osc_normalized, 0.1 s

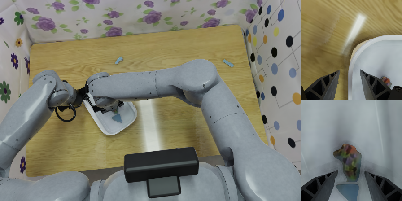R 313 147 27, 0 0 -100, 29 -96 0, 41. L 339 262 57, 7 -11 -99, 47 -87 13, 32. Camera 70 16 960, 27 -3 -96, -12 -99 0

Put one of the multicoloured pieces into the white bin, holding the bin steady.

[0.000, 0.003, 0.001, 0.000, 0.000, 0.000, -0.01, 0.000, 0.000, 0.000, 0.000, 0.000, 0.000, 0.22]
